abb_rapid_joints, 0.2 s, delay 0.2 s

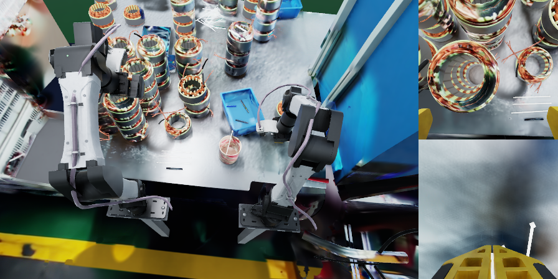R joints -8 105 65 -49 -1 -101, 314 -272 33, 1 3 -100, 100 4 1, 0. L joints 12 77 97 -83 6 10, 278 273 318, 47 1 -88, 1 -100 -1, 94. Camera -177 -14 878, 48 2 -88, 8 -100 2
T_ROB_R: MoveAbsJ [-8.5,105.2,64.6,-49.3,-1.2,-100.9], vmax, fine, tool0;
T_ROB_R: g_MoveTo 0.0;
T_ROB_L: MoveAbsJ [11.8,77.0,96.9,-82.6,5.6,10.5], vmax, fine, tool0;
T_ROB_L: g_MoveTo 94.0;

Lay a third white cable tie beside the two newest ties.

T_ROB_R: MoveAbsJ [-8.2,105.6,62.5,-48.9,-0.3,-100.6], vmax, fine, tool0;
